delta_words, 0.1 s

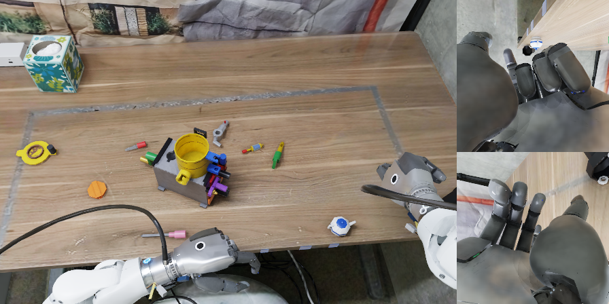R 390 719 391, 34 90 27, -44 -10 89, 72, tips -64 122 240, -63 212 239, -92 134 186, -105 129 163, -107 127 139. L 45 811 215, 63 77 -4, 55 -41 73, 22, tips -70 145 218, -69 178 218, -36 153 135, -15 153 131, 1 157 123. Camera 876, 0 84 55, 100 0 0

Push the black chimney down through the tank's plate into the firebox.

R right 26 down 24 near 14 tipaway 1 ccw 3 tipright 8 open 1r500500500 L open 1t500500500i500499500m500500500l500500500
